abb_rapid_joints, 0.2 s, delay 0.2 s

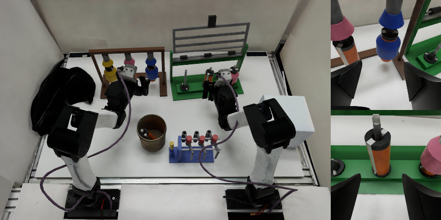R joints 17 110 43 58 10 2, 481 -185 94, 98 12 -16, 13 -99 -1, 68. L joints -18 104 45 57 4 -4, 474 137 158, 93 -37 -4, -36 -93 6, 73. Camera -178 14 954, 52 1 -85, 0 -100 -2
T_ROB_R: MoveAbsJ [17.4,110.5,43.1,57.9,9.7,2.2], vmax, fine, tool0;
T_ROB_R: g_MoveTo 68.0;
T_ROB_L: MoveAbsJ [-18.2,103.7,44.9,56.6,3.6,-3.7], vmax, fine, tool0;
T_ROB_L: g_MoveTo 73.1;

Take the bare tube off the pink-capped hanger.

T_ROB_L: MoveAbsJ [-18.3,100.5,44.2,49.6,-1.9,-5.8], vmax, fine, tool0;
T_ROB_L: g_MoveTo 73.3;
